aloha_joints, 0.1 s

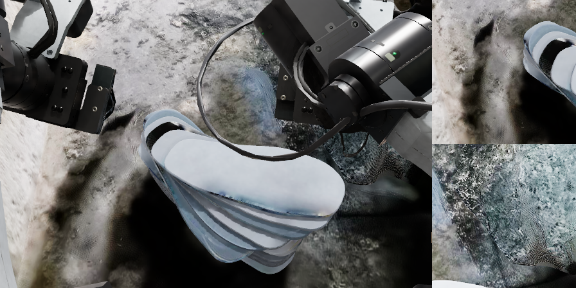R joints 39 69 76 -75 29 42, 240 -105 258, 57 -17 -81, -19 -98 8, 98. L joints 13 66 84 -84 12 26, 224 210 283, 43 -11 -89, -27 -96 -1, 98. Camera -124 5 800, 48 6 -87, 3 -100 -5
[0.222, 1.144, 1.462, -1.470, 0.205, 0.451, 1.00, 0.678, 1.196, 1.320, -1.304, 0.506, 0.740, 1.00]

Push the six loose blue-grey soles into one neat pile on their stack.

[0.201, 1.059, 1.366, -1.476, 0.273, 0.564, 1.00, 0.628, 1.345, 1.440, -1.334, 0.406, 0.843, 1.00]
